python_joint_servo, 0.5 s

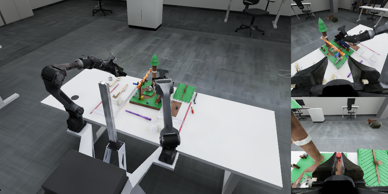R joints 29 134 -86 55 -31 -40, 573 -85 119, 91 3 -42, 3 -100 -1, 12. L joints -6 68 -48 -61 37 71, 323 132 277, 63 -57 -53, -68 -73 -1, 58. Camera -614 -423 926, 72 31 -62, 38 -92 -1
right.servo_j([0.509, 2.341, -1.506, 0.955, -0.536, -0.696])
right.gripper.move(0.012)
left.servo_j([-0.112, 1.191, -0.846, -1.067, 0.644, 1.240])
left.gripper.move(0.058)

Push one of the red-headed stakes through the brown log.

right.servo_j([0.515, 2.369, -1.518, 0.953, -0.558, -0.690])
right.gripper.move(0.000)
left.gripper.move(0.059)
